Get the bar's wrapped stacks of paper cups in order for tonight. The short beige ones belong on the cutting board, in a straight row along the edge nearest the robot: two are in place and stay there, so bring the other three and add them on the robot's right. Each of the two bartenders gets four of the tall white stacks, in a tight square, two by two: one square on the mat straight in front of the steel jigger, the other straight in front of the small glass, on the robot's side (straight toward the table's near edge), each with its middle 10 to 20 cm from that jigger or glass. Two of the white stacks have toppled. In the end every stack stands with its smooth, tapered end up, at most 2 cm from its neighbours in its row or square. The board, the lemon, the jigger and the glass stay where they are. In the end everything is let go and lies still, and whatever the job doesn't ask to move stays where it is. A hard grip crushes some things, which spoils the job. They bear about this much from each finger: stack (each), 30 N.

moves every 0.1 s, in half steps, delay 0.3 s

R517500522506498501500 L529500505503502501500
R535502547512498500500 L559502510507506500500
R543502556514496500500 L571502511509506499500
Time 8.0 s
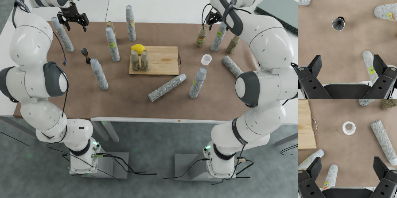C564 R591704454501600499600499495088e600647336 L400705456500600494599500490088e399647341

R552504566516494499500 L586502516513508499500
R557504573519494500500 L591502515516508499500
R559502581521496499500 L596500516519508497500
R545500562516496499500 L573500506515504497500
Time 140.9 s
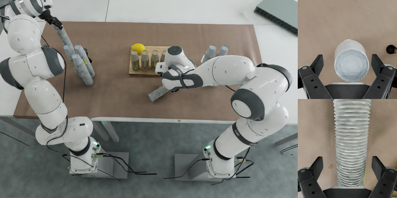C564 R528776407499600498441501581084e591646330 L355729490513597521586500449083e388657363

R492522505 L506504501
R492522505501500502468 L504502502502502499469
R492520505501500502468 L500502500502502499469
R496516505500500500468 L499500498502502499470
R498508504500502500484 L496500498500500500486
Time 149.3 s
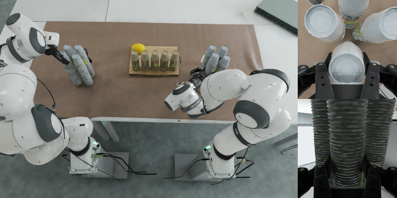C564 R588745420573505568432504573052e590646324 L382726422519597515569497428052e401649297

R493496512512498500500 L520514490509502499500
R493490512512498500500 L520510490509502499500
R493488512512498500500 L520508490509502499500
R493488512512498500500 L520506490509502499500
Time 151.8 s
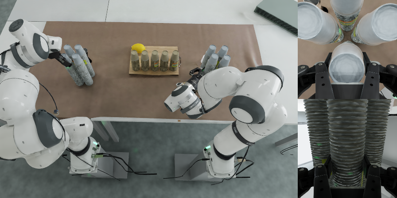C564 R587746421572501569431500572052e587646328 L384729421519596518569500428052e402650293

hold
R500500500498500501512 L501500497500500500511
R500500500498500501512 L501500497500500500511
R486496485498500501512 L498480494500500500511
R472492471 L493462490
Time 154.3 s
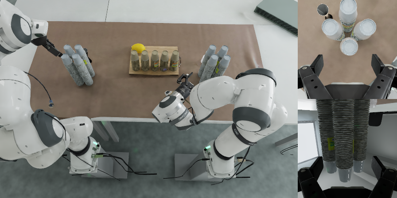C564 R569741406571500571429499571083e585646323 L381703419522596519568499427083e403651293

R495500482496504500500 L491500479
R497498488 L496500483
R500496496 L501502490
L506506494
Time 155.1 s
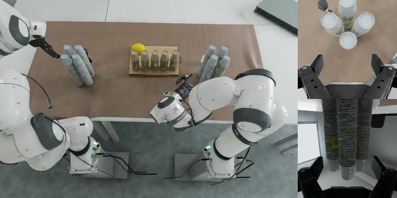C564 R568741403573501569431500573083e584646323 L379702416519596518568500427083e403652291

L499500506
L497498507
L498500504
hold
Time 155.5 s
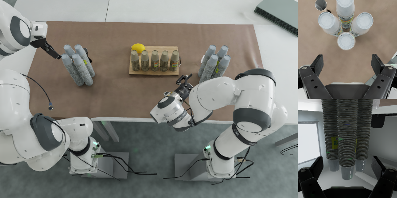C564 R568741403573501569431500573083e584646323 L380703416520596518569499427083e402652290

hold
hold
R503502501
R503502501
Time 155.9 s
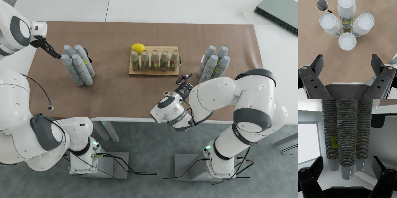C564 R568740403573501569431500573083e585646323 L380703416520596519569500427083e402652290

R503502501
hold
hold
hold
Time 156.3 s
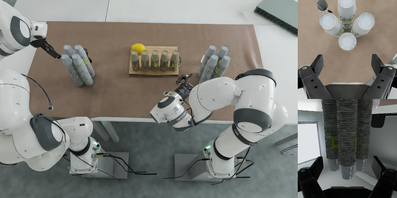C564 R568740403573501569431500573083e585646323 L380703416520596519569500427083e402652290

hold
hold
hold
hold
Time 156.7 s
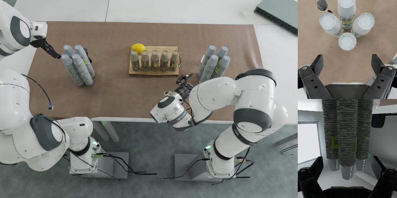C564 R568740403573501569431500573083e585646323 L380703416520596519569500427083e402652290

hold
hold
hold
hold
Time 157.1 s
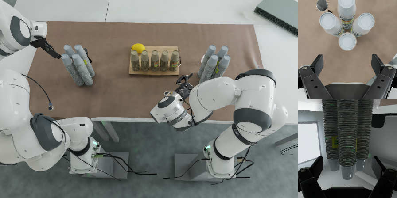C564 R568740403573501569431500573083e585646323 L380703416520596519569500427083e402652290

done
